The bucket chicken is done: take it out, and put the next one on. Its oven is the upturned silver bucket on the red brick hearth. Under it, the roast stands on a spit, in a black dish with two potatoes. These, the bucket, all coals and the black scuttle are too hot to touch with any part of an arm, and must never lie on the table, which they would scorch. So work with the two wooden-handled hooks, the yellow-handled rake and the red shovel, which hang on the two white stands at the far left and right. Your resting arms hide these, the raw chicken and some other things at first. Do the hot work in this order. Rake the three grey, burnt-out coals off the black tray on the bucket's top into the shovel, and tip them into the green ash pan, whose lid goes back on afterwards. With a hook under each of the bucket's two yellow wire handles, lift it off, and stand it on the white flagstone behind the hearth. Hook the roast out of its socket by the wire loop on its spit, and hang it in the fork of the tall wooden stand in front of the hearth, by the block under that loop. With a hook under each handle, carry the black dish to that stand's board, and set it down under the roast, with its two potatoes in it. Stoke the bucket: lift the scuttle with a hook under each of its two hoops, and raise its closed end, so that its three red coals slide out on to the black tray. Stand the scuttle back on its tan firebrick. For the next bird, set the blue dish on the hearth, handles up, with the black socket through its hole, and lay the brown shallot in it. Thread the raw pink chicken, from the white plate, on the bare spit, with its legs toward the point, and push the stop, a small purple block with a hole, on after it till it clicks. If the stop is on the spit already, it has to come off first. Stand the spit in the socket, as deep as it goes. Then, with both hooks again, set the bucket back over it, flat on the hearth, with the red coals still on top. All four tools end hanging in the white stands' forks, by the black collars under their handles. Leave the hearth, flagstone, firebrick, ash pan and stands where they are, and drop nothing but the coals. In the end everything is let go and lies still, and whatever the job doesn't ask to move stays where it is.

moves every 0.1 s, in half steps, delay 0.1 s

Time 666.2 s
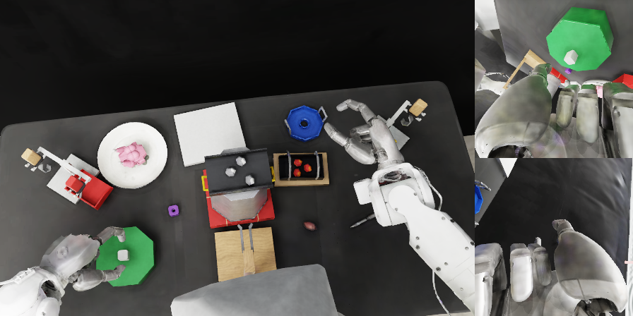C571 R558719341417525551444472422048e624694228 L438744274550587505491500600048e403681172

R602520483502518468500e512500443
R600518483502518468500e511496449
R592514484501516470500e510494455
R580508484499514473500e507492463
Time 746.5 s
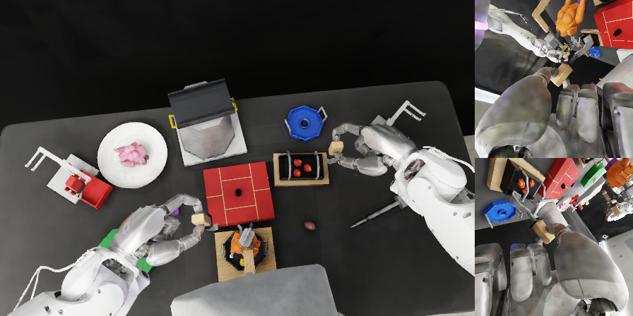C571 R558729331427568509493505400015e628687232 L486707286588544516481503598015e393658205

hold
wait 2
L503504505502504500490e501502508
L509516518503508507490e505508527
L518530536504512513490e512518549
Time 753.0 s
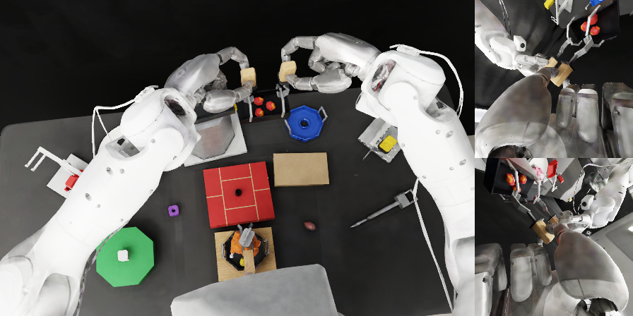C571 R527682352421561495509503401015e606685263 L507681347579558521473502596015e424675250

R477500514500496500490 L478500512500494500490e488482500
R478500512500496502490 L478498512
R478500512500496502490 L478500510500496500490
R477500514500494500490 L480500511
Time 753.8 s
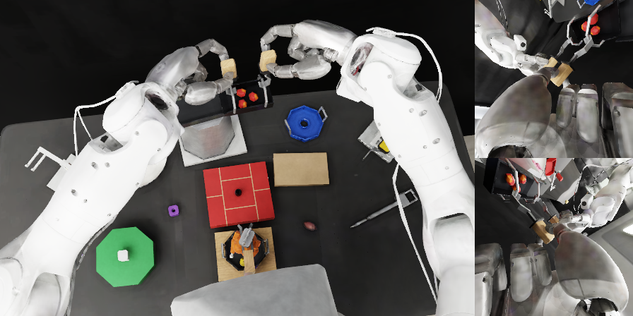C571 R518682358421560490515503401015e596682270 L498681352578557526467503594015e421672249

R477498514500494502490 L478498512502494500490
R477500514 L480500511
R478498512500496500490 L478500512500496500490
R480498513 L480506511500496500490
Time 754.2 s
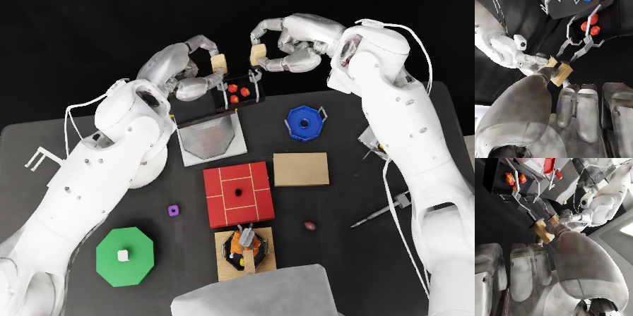C571 R513682361420559487518503402015e592680274 L494682354577557529464502593015e420671249

R481498513500496500490 L482508511500496498490
R485498505 L487514506
R488492498 L492518501e492494497
R487490496 L490514498e490490496
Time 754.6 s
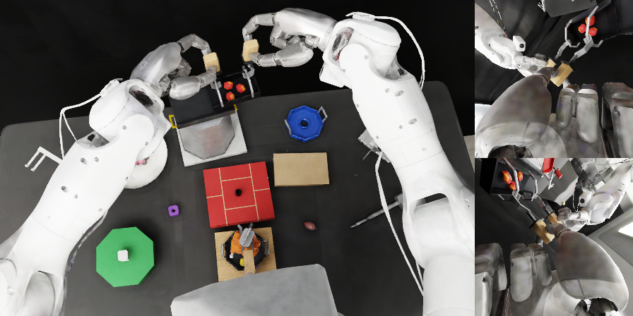C571 R510682363421559486520503402015e588677276 L491684356577557530462503592015e420671248

R483488495 L486504498
R483488495 L486502498
R485488495 L489502496
R485488495 L490500496
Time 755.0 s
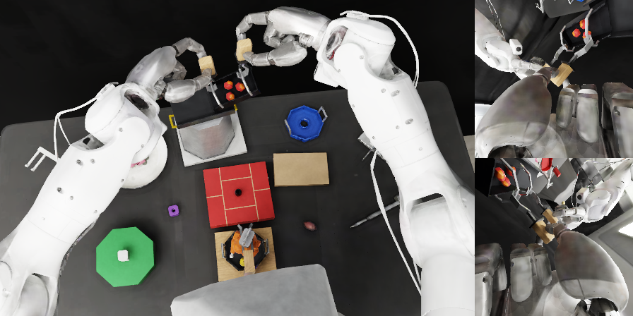C571 R506679362421559486520503402015e586677276 L488685355576557530462502592015e418670247

R485488495 L490500496
R485490495 L490500496
R485490495 L492502497
R485490495 L492502499
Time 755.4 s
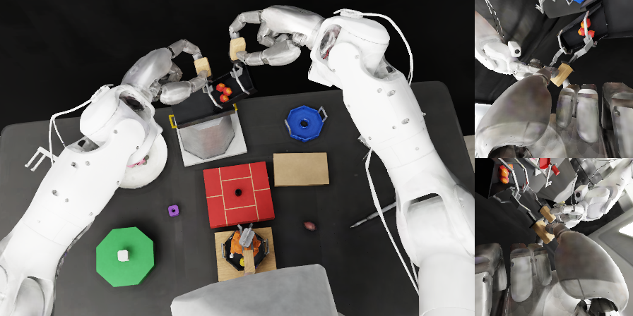C571 R504678361421559486520503402015e585677277 L486686355576557530462502592015e417670246

R487492496 L492502499
R490496496 L496502499
R492494497 L496500497e494488499
R490494496 L496500497e494486499
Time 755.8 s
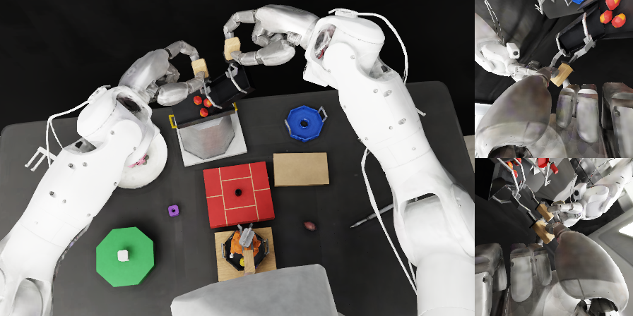C571 R501676360421559486520503402015e584677277 L485686354577557530462503592015e416670245

R490494496 L494498499
R500488500 L504492503
R510482504 L510484504
R513480504 L513482504
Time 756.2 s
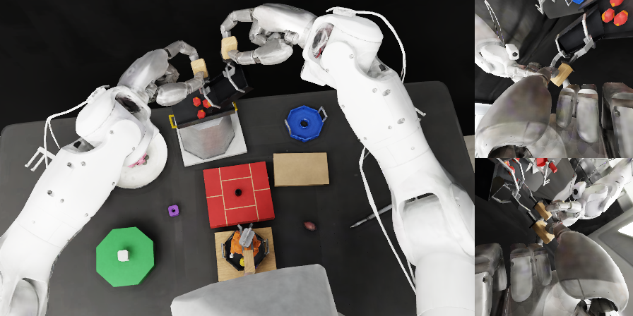C571 R501674360421559485520503402015e584677277 L485685354577557530462502592015e416668245

R513480504 L513482504
R508488503 L510488502
R502496500 L502496500
hold
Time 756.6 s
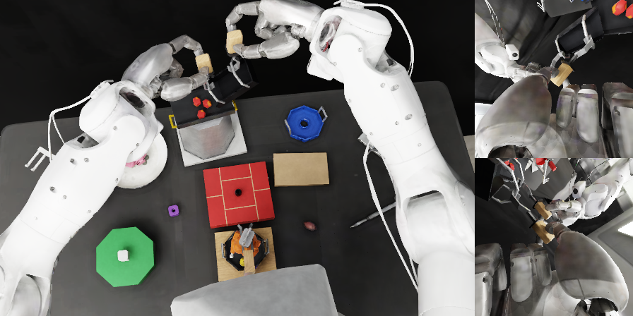C571 R503671361421559485520503402015e585675277 L487683355577557530462502592015e417667247

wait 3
R511502496 L507494495
R522502490500502500490 L514490490500502500490
R526502488500504500490 L516488489500504500490
R522502492500504500490 L514492490
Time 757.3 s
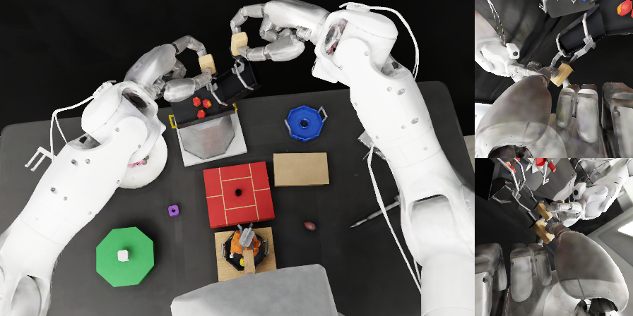C571 R505671359420559486519503402015e587677276 L489681354577557529463502593015e417667247

R522504492500504500490 L516494491500504500490
R524506490 L518494491
R526508490500504500490 L520492489500504502490
R522506492 L516494493e499484504
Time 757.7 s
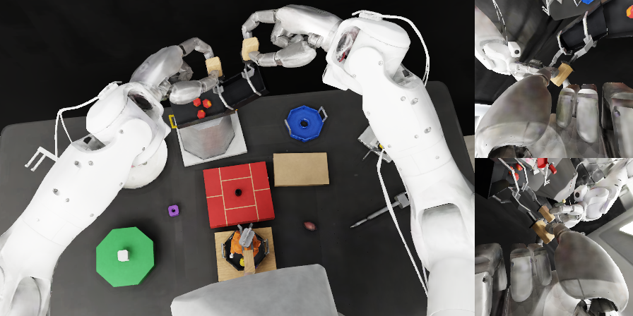C571 R511672357420559489517503401015e592679273 L493679351577557527465502594015e417666247

R522508492500504498490 L517498493500504500490e499484504
R524510490 L521498494
R526512490500504500490 L524500492502504500490
R519508493 L519500493
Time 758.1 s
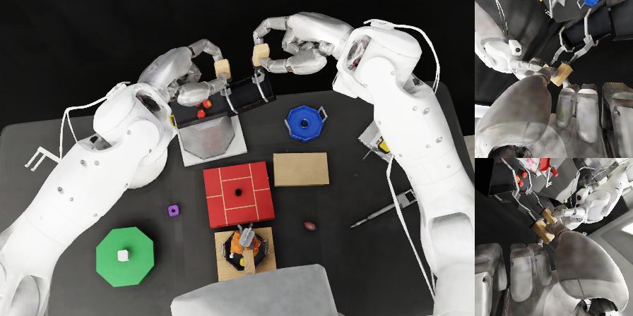C571 R516674355420559491514504401015e597681271 L497679350578558525468502595015e417664248

R519510493500504498490 L519502493500504500490
R522510492 L521502494
R526514492 L524502492500504500490
R520510491500502500490 L519502493e503486507
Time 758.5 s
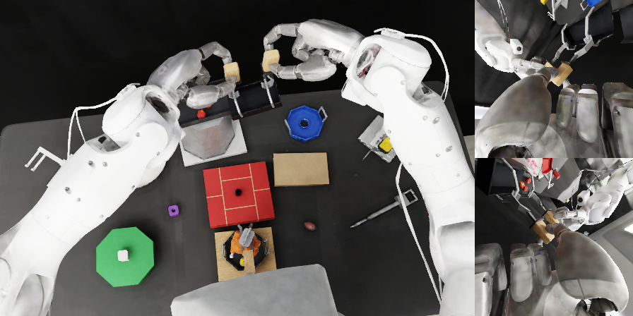C571 R520676353421560492513503401015e601683268 L502680348578558523470502595015e418664249

R520508491 L521502494e503482507
R524510492500504500490 L523496494502504500490
R524512492 L524500492
R519512493500504498490 L519502493500504502490
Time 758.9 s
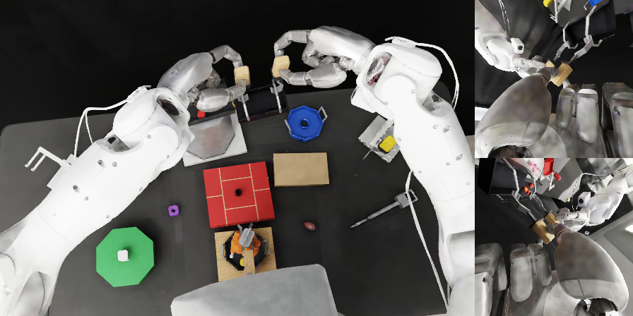C571 R524678351420560494511503401015e604684265 L506680347579558522472502596015e419662250

R520510491 L519504493
R522512490 L522504492500502500490
R524514490500504498490 L522506492500504500490
R517512493 L517506493e505488507
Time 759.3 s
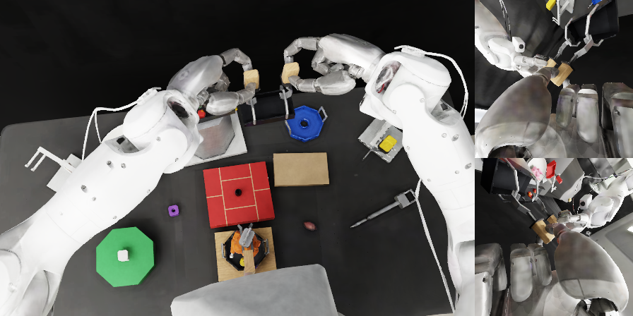C571 R529680349421561495509504400015e608685262 L510680345579558520474502597015e421662251

R516516493 L517510493e503486505
R516518491500502500490 L517512493502504500490
R518522489500504498490 L518518491
R514518492 L514514492500504502490
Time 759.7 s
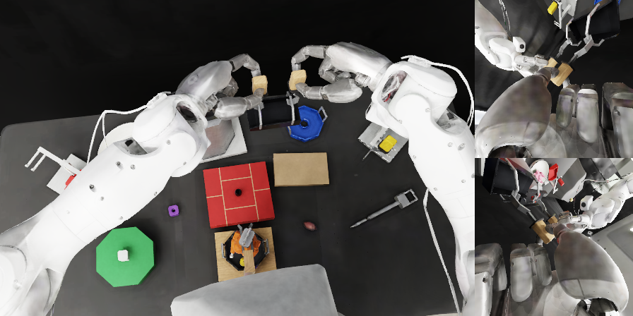C571 R532683348421562497507504400015e611686258 L513683344579558518476502597015e422661252

R514520492 L514516492
R514522490500504498490 L514520492500504500490
R514524490 L514524492
R512520492 L511520494
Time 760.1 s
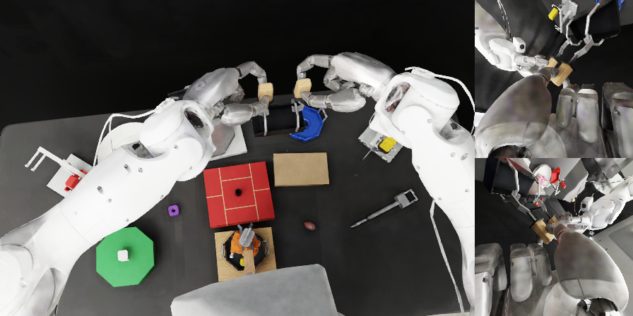C571 R535688345422562498505504400015e614687255 L516687342579559516479502598015e423662253

R512520492500502498490 L512520492500502500490e503494505
R512522492 L514522492500504502490e505492505
R514524490500504498490 L514518492502504502490
R512520492 L512518492
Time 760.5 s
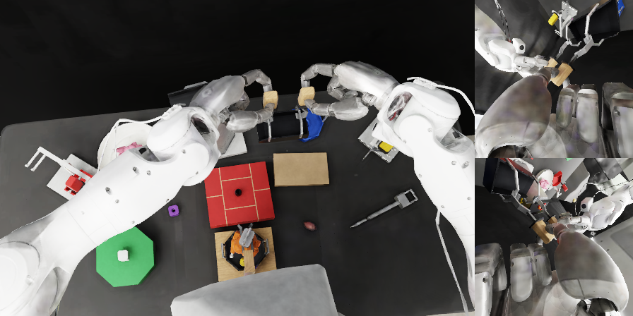C571 R537692343422563499504504400015e616688251 L519691340579560514481502598015e424663253

R512522492 L512520492500504500490
R512522492502504498490 L514522492
R514526490 L514524492
R512522492 L512518492500502500490
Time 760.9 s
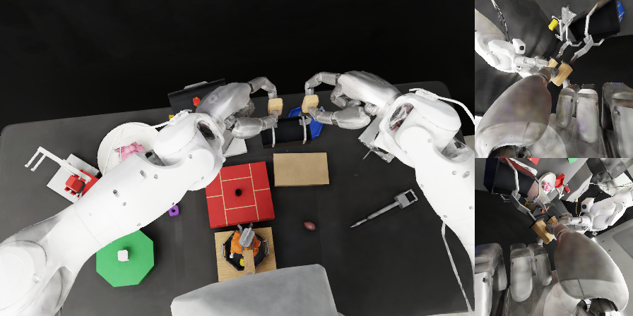C571 R540696341423563502501504400015e619688248 L521696339579560513483502598015e425664254

R512520492500502498490 L512518492500504500490
R512522490 L514522492
R512524490498504498490 L516524493500504500490
R512520492 L512520492
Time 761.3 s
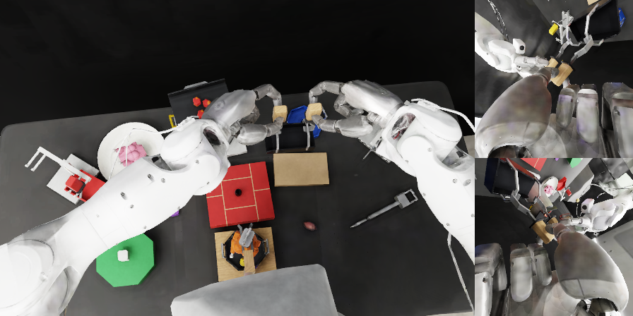C571 R542701339423564503500504400015e621688245 L524700337579560511485502599015e426666254

R512520492 L512520492502504502490
R512522490500502498490 L514522492
R512524490502504498490 L516522491500504500490
R512520492 L512520492
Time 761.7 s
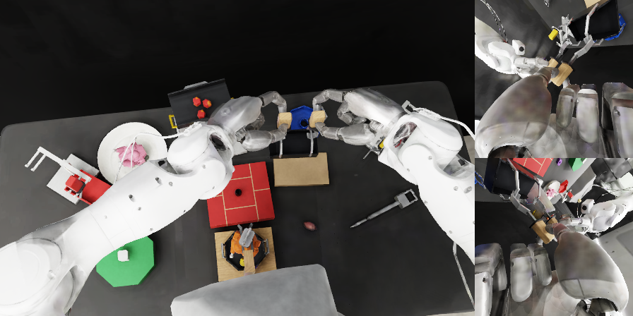C571 R545705337424565504498504400015e623688242 L527704335579560509487502599015e428668255

R512520492500502498490 L512520492
R512522490 L514522492500504500490
R512524490500504498490 L514522492
R510520492 L512518492
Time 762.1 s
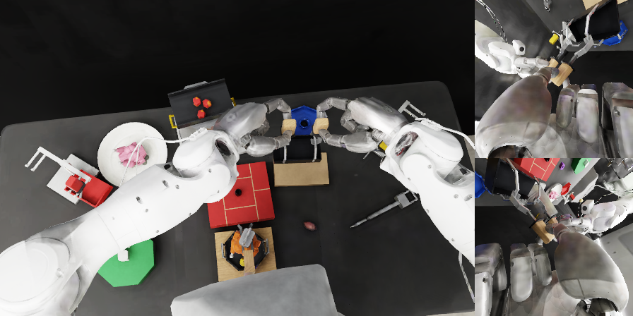C571 R547710335424565506496504400015e624688238 L529709334579560507490502599015e429670255

R512520492 L512520492502504500490
R512522490500502498490 L514522492
R512526490 L514524490500504502490
R510522492500502498490 L512520492
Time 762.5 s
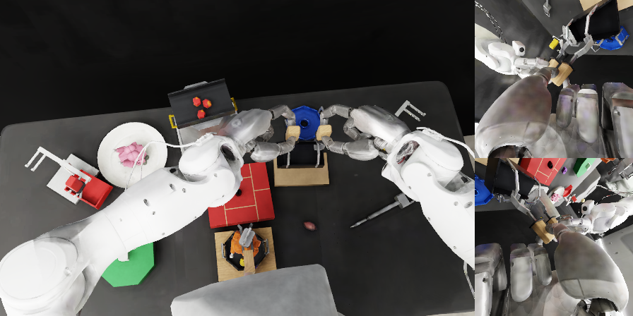C571 R549714333425566507495504400015e626688236 L532713332579561506492502600015e431672255

R509520494 L511520494
R509524494500502498490 L509524495500502500490
R510526492 L509526494
R507522493500502498490 L509522494
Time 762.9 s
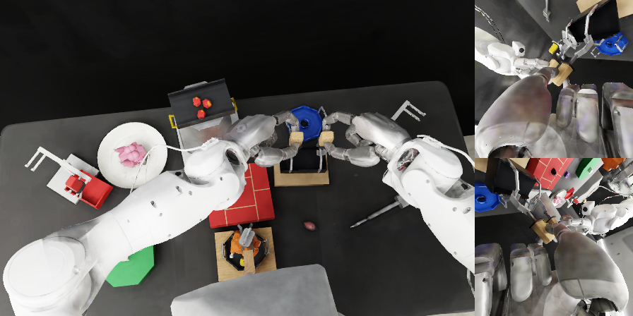C571 R551719332426567508493504400015e627688234 L534719330579561504494502600015e433674256

R505522497 L505522497
R502526498 L502526498500502500490
R500528498 L502528498
R500522498 L502524498
